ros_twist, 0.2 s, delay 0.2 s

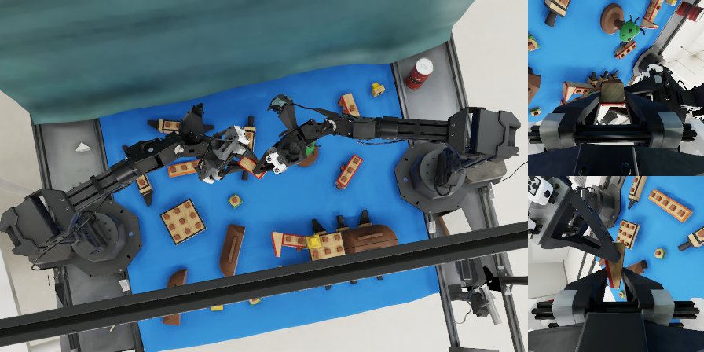R 64 12 249, -21 81 -54, 44 -41 -80, 18. L 90 42 253, -12 -67 -73, 40 -70 59, 31. Camera -193 47 1399, 20 -3 -98, -18 -98 0

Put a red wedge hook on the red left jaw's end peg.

right_twist: {linear: {x: 0.003, y: 0.000, z: -0.002}, angular: {x: 0.00, y: 0.00, z: -0.01}}
right_gripper: {position: 0.043}
left_twist: {linear: {x: 0.000, y: 0.003, z: -0.006}, angular: {x: 0.02, y: 0.00, z: -0.01}}
left_gripper: {position: 0.000}
